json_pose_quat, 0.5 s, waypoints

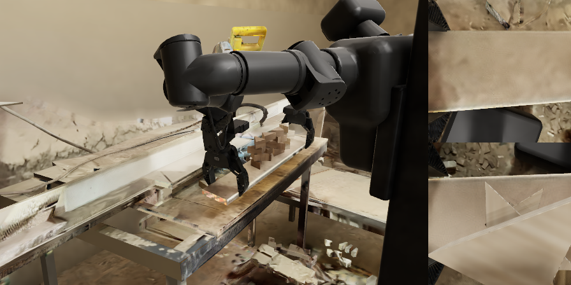R 482 -210 53, 6 2 -100, 90 43 6, 96. L 250 272 52, 12 -24 -96, -92 -40 -1, 96. Camera -603 851 516, 81 -51 -29, -53 -85 0
{"right": {"position": [0.482, -0.210, 0.053], "rotation": [0.019, 0.535, 0.844, 0.025], "gripper": 0.096}, "left": {"position": [0.250, 0.272, 0.052], "rotation": [0.068, 0.829, -0.543, 0.114], "gripper": 0.096}}

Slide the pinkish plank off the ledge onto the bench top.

{"right": {"position": [0.483, -0.222, 0.016], "rotation": [0.015, 0.534, 0.845, 0.022], "gripper": 0.080}, "left": {"position": [0.252, 0.258, 0.016], "rotation": [0.072, 0.829, -0.544, 0.110], "gripper": 0.080}}
